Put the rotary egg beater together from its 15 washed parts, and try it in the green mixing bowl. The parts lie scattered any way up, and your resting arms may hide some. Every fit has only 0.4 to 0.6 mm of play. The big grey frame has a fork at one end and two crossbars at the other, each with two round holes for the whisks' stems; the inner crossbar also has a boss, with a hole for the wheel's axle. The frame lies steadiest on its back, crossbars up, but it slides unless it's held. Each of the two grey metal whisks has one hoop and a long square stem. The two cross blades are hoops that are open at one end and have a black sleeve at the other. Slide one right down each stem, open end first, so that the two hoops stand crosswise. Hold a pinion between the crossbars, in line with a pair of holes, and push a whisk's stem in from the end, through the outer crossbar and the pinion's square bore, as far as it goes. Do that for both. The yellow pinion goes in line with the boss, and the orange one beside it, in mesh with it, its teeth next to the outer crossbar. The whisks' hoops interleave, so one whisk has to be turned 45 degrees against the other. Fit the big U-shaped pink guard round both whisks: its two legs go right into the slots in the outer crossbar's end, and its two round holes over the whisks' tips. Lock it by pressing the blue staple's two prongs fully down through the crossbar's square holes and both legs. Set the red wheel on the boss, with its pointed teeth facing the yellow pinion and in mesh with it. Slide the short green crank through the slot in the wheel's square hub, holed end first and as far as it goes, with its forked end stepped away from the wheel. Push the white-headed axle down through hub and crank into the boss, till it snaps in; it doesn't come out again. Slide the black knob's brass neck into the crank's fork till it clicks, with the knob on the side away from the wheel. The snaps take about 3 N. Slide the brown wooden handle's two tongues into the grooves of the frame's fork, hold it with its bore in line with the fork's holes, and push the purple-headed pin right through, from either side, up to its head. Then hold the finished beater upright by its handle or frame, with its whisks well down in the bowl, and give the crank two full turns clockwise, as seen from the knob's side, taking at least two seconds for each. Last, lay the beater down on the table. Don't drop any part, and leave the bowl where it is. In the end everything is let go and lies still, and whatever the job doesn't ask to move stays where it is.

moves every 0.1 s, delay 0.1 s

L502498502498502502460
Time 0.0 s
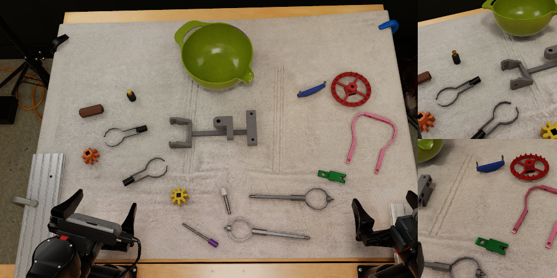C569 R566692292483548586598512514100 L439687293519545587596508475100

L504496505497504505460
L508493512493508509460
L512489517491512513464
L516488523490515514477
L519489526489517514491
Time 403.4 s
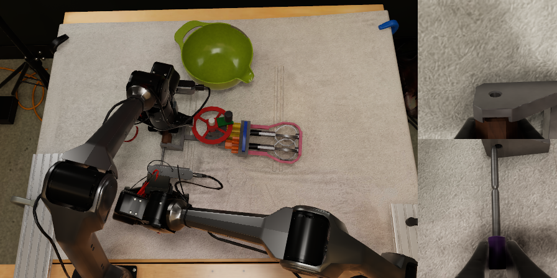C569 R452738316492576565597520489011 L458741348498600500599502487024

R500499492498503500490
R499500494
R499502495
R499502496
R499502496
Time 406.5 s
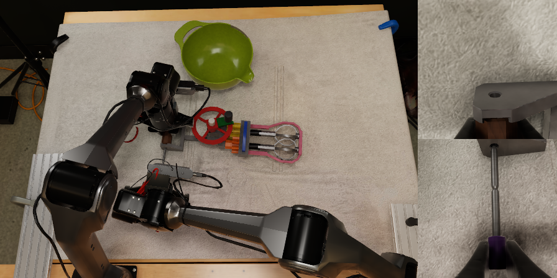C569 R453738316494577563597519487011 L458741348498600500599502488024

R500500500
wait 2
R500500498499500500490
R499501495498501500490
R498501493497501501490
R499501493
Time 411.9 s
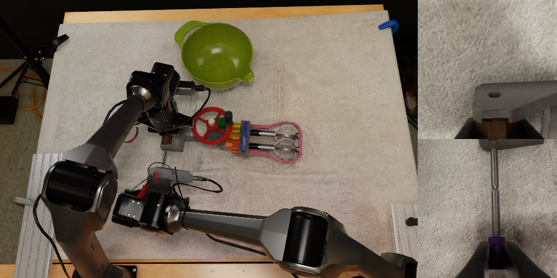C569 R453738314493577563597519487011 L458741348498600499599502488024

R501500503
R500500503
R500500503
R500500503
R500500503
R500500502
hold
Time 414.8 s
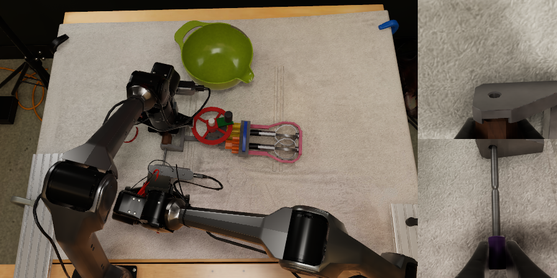C569 R453738315494577564597519487011 L458741348498600499599502488024

hold
hold
R500501504
R500501506
R501502509
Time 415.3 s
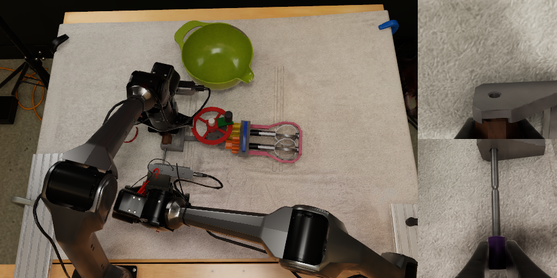C569 R453738316494577564597519487011 L458741348498600499599502488024

R501501510
R501501508
R501501504
R500501503
R501501503
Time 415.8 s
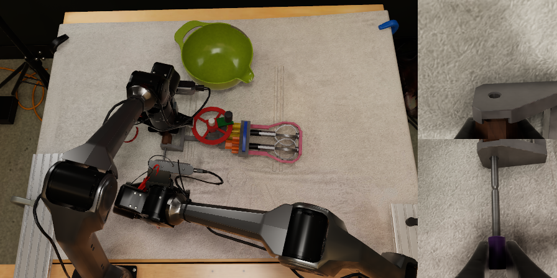C569 R453738318494577564597518487011 L458741348498600500599502488024

R500501503
R500500503
R500500503
R500500500
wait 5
R501499501500500500509
R501498504
R502497506
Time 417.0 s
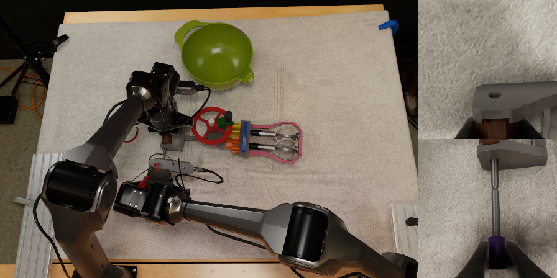C569 R453738319494577564597519487012 L458741348498600500599502488024

R502497509
R502497511501500500500
R503497512
R503497512
R503497512
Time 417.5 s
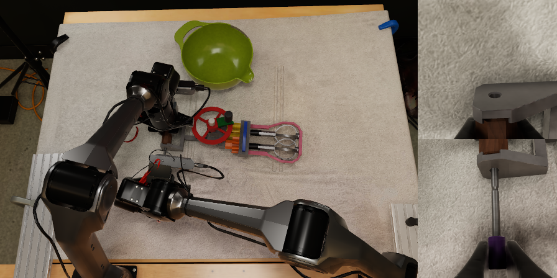C569 R454738321494577564597518487012 L458741348498600500599502488024

R503497514501501500500
R503497517
R504497519
R504496520502502500500
R504496522503503500500
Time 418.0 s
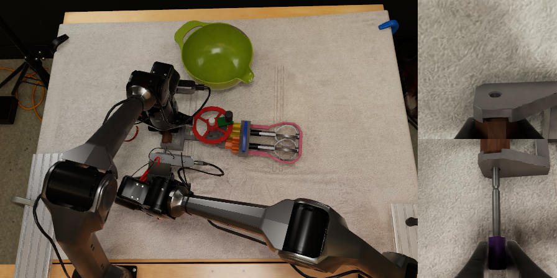C569 R454738321493578563598518489012 L458741349499600501599501487024

R505496524503503501500 L499500498
R506495524503503501500 L499500498
R505495522503502501500 L499500498
R505494523503503500500 L500500498
R505494522503503500500 L499500498
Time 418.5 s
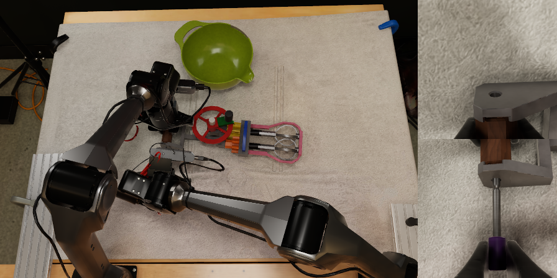C569 R454738325493578563598518488012 L458741349499600501599501487024

R505494521503502501500
R504494518
R504495516
R504494517
R504494516
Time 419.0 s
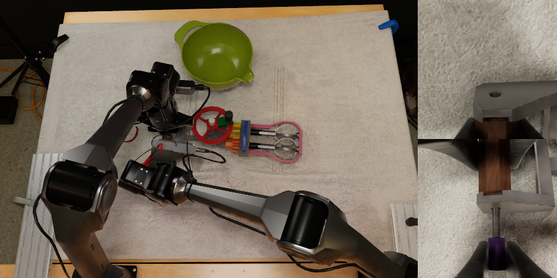C569 R455738330493577563598518488012 L458741348498600500599501488024

R504494515
R504494516
R504494517
R504494516
R503494513
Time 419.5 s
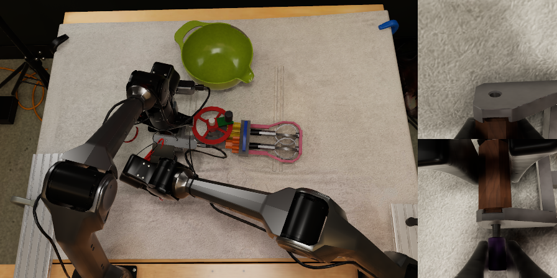C569 R455738333493577563598518488012 L458741348499600500599501488024

R503494510
R503494508
R503494508
R503494508
R503494507
R502495506
